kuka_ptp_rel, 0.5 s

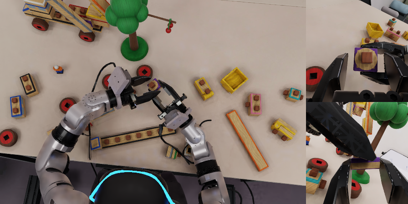R joints -24 -18 20 15 1 -30 17, 341 -17 111, 66 72 24, 58 -68 45, 31. L joints -42 38 -21 -6 -56 38 -22, 342 -4 127, 47 -85 -24, -81 -52 25, 48. Camera 75 -31 917, 27 2 -96, 9 -100 0

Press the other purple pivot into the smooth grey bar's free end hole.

R: GRIP(0.0)
L: PTP_REL {A1 -1.06, A2 3.18, A3 3.46, A4 -2.58, A5 -4.11, A6 4.15, A7 0.45}
L: GRIP(48.8)
